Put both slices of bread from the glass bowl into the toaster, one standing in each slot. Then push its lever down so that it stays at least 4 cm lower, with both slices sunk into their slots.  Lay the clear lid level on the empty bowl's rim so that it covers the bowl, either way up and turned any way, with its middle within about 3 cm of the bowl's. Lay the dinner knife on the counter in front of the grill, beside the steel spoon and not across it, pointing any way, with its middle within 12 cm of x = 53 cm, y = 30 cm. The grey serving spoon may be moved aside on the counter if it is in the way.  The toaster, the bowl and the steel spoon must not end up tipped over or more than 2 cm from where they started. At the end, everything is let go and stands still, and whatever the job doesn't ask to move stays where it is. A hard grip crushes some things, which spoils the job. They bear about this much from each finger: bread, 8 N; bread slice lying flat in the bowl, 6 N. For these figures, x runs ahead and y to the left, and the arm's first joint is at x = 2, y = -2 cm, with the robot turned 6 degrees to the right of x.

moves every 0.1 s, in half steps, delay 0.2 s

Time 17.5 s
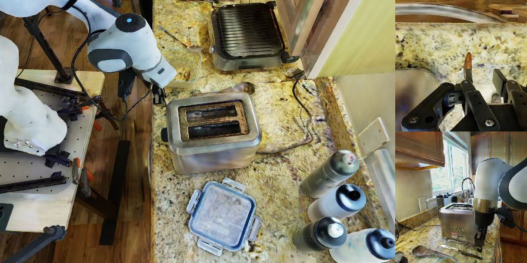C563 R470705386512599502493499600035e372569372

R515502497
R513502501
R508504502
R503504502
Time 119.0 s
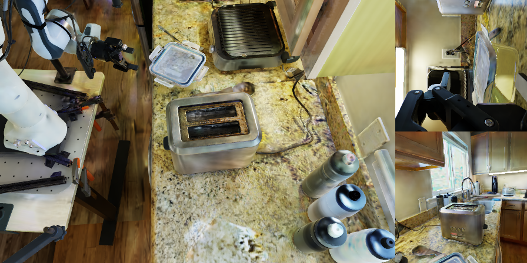C563 R445699426595504469496600500088e386583409

hold
hold
hold
hold
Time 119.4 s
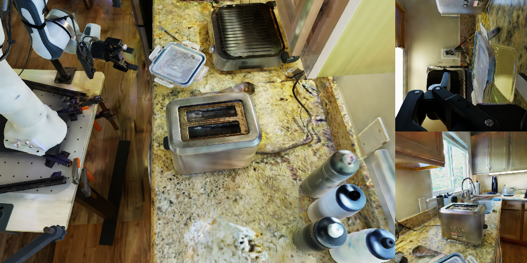C563 R445699426595504469496600501088e386583409

hold
hold
hold
hold
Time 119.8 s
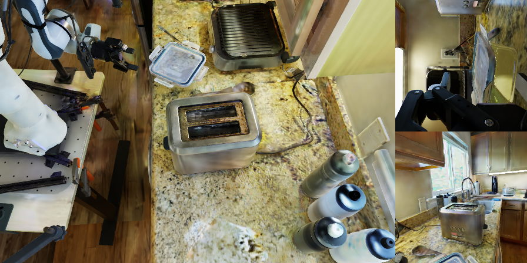C563 R445699426595504469496600501088e386583409

hold
hold
hold
hold
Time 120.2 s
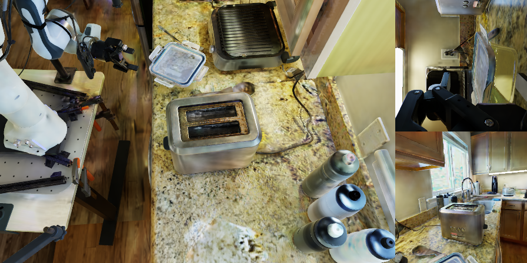C563 R445699426595504469496600501088e386583409

done
